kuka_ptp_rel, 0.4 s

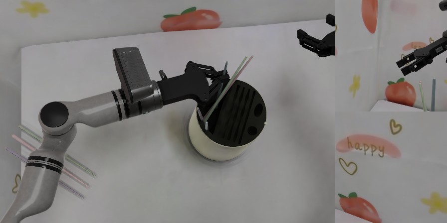R joints 12 115 -43 -114 -131 -92 147, 430 -326 260, 79 21 -58, 27 -96 1, 62. L joints -42 -116 -81 -50 66 -61 91, 382 -124 236, 10 -98 -16, -99 -12 11, 4. Camera 183 34 902, 22 -5 -97, -22 -98 0

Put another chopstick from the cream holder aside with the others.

L: PTP_REL {A1 -0.03, A2 6.02, A3 1.35, A4 -14.57, A5 2.18, A6 3.40, A7 -15.39}
L: GRIP(0.0)
